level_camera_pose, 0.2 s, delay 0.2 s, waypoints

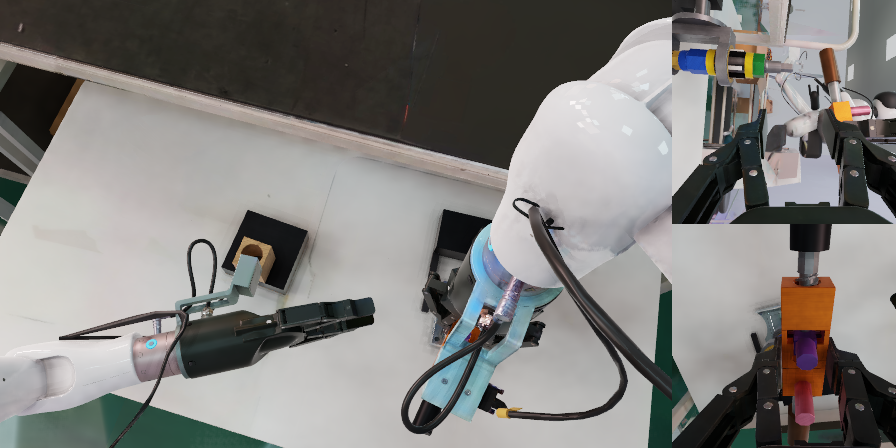R 146 618 100, 4 100 -6, -89 7 46, 32. L 39 698 138, 98 -1 21, -2 -100 9, 46. Camera 931, 0 94 35, 100 0 0
R537654275504600494411507546032 L510675285598499521498400509046

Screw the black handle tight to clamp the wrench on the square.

R540655278505600496419507559000 L511675285598500521495403524045
